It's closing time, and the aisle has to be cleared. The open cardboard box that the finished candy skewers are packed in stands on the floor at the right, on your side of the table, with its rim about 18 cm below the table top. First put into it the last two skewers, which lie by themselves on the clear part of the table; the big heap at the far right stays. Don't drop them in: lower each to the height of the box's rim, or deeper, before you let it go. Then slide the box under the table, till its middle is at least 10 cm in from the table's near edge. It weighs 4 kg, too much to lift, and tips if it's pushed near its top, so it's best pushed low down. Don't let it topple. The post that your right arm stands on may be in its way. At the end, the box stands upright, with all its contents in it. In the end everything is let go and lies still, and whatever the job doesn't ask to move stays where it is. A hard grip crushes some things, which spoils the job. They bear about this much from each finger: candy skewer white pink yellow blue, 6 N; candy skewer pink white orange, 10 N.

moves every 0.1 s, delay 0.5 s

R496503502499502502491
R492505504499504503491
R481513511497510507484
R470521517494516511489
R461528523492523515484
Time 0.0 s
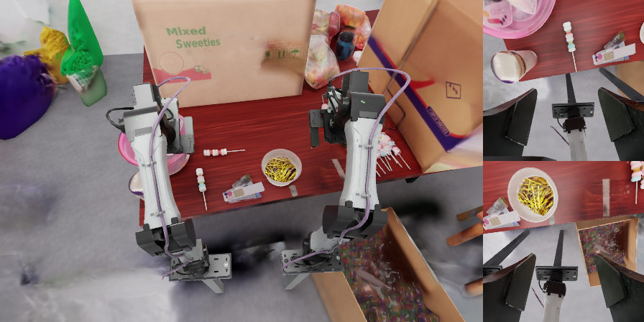C557 R557662371495589545600502507087 L443660362499588548600498505087

R456532527491529517490
R454534528490533517490
R453533530490535517495
R452534531490536516500
R452534531489537516500
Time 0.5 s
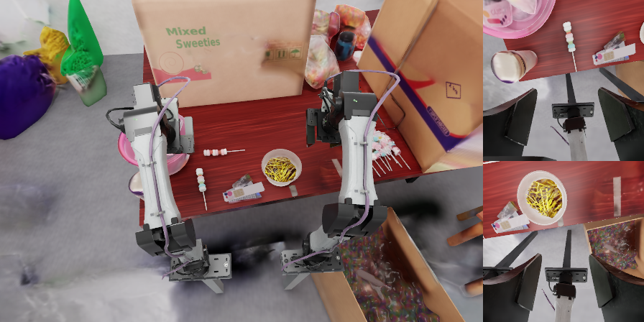C557 R551665373492590543600509500067 L443660362499588548600498505087

R450535532488537515500
R450536532488537515500
R447537533487537515500
R445536533487537515500
R442537535487537514500
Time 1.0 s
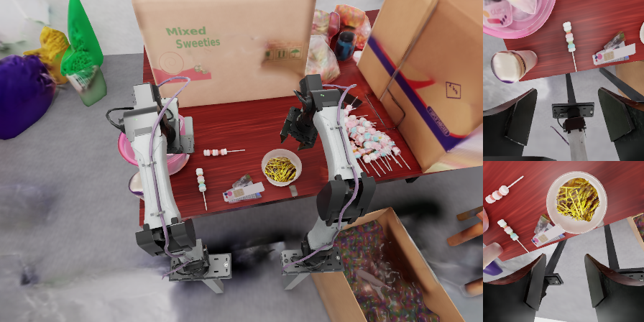C557 R531678383486593533590526465056 L443660362499588548600498505087

R439534537488537515500
R436532539489535514500
R436532538489534514500
R439532535489530512500
R444532530489526511500
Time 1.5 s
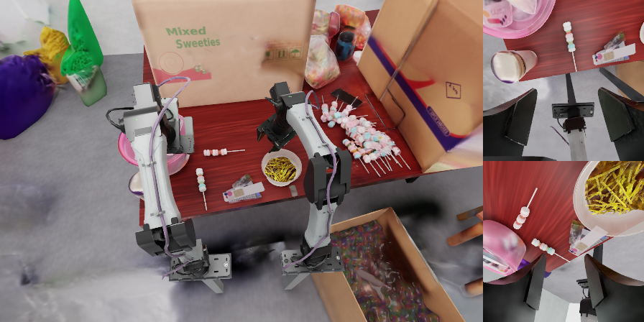C557 R514693393484596523567528432056 L443660362499588548600498505087

R453527524492520508500
R461524519493514506500
R473516511495509504500
R481511506496506503500
R490506499496504502500
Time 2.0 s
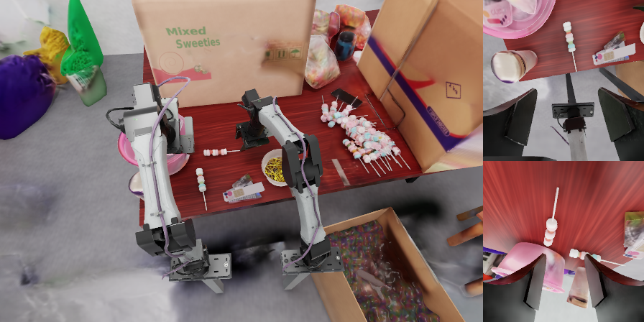C557 R488712407479596516530522407056 L443660362499588548600498505087

R493503499497503502500
R494503497497502502500
R494503496497501501500
R495503496496501501500
R494503496496500501500
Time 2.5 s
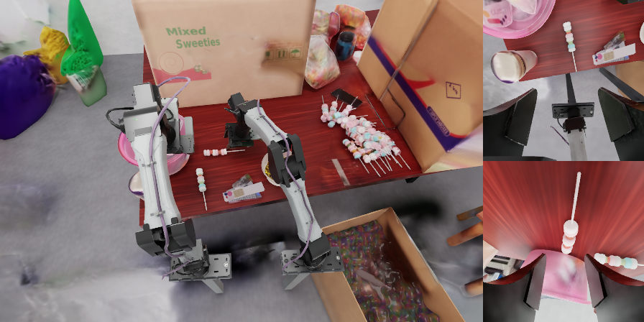C557 R476720415476596516516520403056 L443660362499588548600498505087

R495503496497500501500
R498504493496500500500
R500503493496500500500
R502503495
R502503497
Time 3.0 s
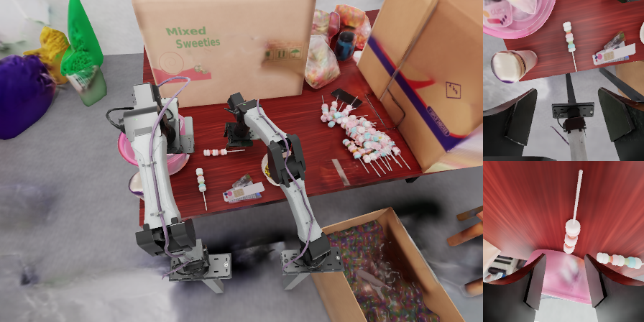C557 R475720415476596516515520403056 L443660362499588548600498505087

R502501499
hold
hold
hold
hold
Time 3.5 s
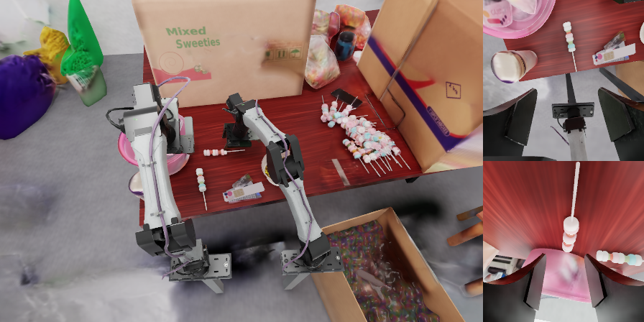C557 R474721414475596513514517403056 L443660362499588548600498505087

R500506501
R499512502500501500500
R497523502500503500500
R496535502499504499500
R496539502499504499500
R494534505500504500500
R494525505501503500495
R494517505502502500495
R496512503502501500495
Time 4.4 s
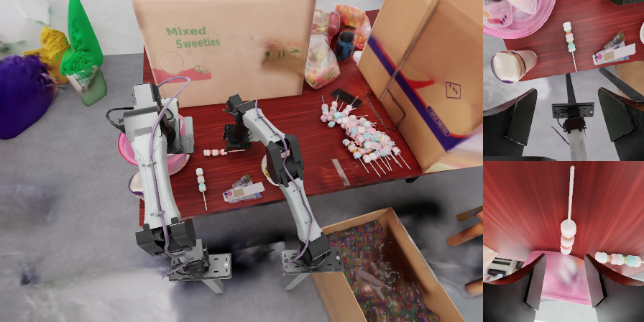C557 R475724413475596512513515402056 L443660362499588548600498505087

R497509501502501500495
R498509500501500499495
R498507500501500499495
R498505501502500499495
R498505501502500499495
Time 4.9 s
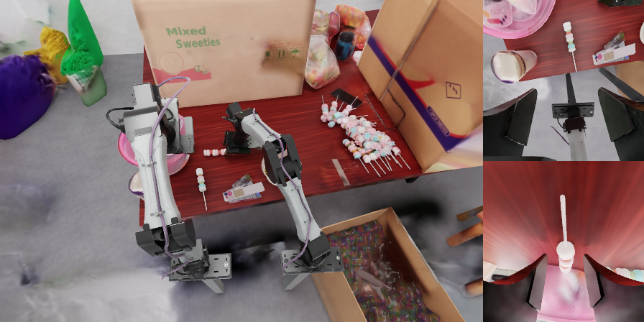C557 R474733414476596510510513401051 L443660362499588548600498505087

R498506501501500499495
R500504501501500499495
R501502501501501499495
R502502501500501499495
R502501501500500499495
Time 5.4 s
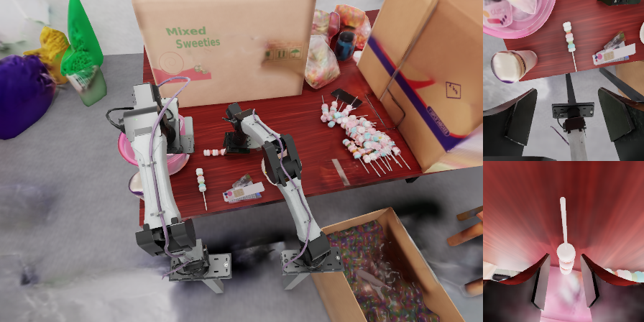C557 R473734414476596511509513401043 L443660362499588548600498505087

R502500501500500499495
R501500501501500499495
R501500501501500499495
R501499501501500500495
R500499501500500500495
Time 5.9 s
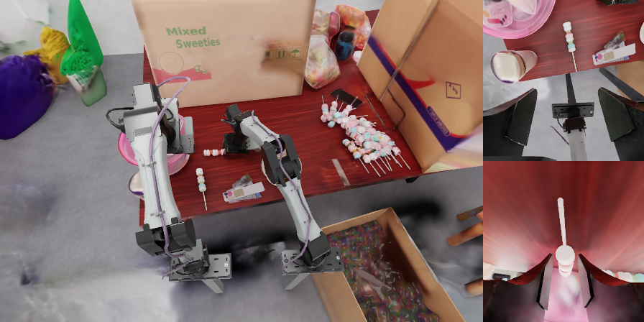C557 R472735414475596511509514401035 L443660362499588548600498505087

R500499500500500500495
R500499500500500500495
R500499501500500500495
R500499501500500500495
R500499501500500500495
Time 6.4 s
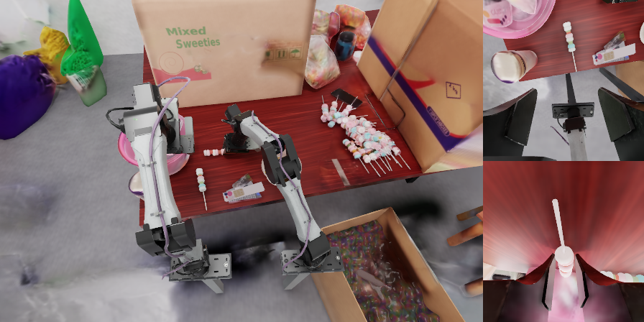C557 R473735414476596512509514401027 L443660362499588548600498505087

R500499501500500500495
R502491500500500500495
R504483498500500500508
R510463494
R515444491
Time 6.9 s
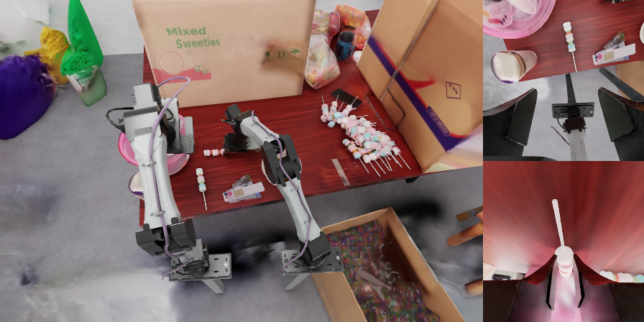C557 R473735414476596512509514401022 L443660362499588548600498505087

R518431489
R518420489503499502500
R517428491504499502500
R515443492503500502500
R512462493
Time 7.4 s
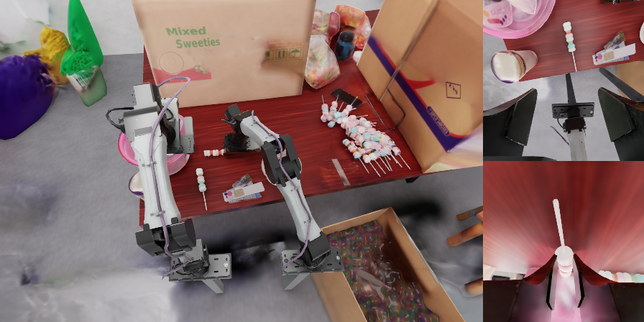C557 R473735413477597510509512401022 L443660362499588548600498505087

R509473493
R507474496
R506474498503499502500
R506474499503499502500
R506473499503499502500
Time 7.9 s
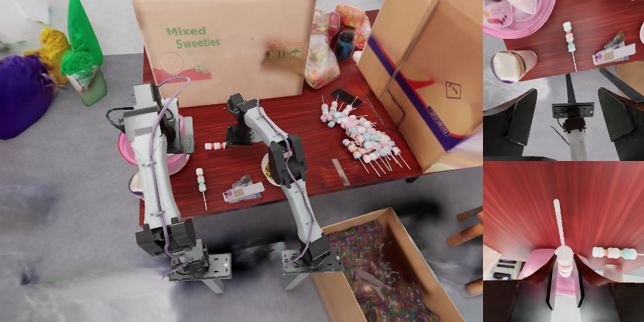C557 R477718411477597510509513401022 L443660362499588548600498505087

R505475499503499502500
R502479500503500502500
R500488500
hold
R499505499
